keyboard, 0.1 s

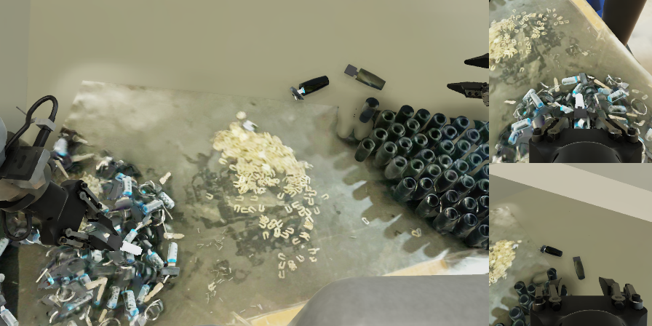R 393 684 493, -61 64 47, 61 1 79, 60. L -135 776 239, 49 87 -11, -22 0 -98, 21. Camera 839, 7 90 43, 100 -7 0

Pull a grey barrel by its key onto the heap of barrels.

L> r1 x21
